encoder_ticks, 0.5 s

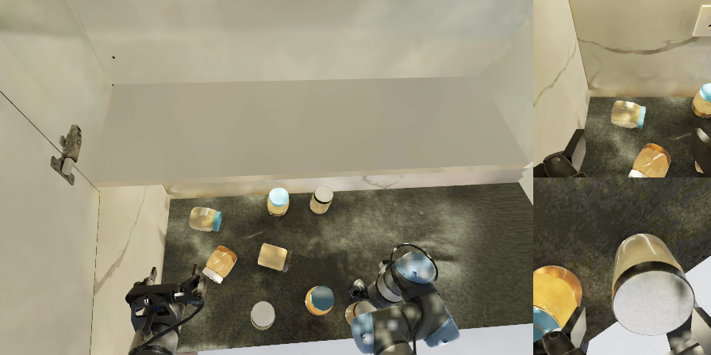R joints -81 -72 -136 -71 100 49, 282 -321 126, -18 14 -97, -67 -74 2, 87. L joints -64 -35 -135 -45 69 14, 371 203 419, 84 1 -55, 1 -100 0, 87. Camera 194 27 1109, 51 -7 -86, -7 -100 3
1121,1230,505,1236,3182,2605,87,1325,1644,507,1538,2830,2206,87

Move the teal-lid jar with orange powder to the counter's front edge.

1272,1039,713,1092,3239,2434,88,1325,1644,507,1538,2830,2206,87
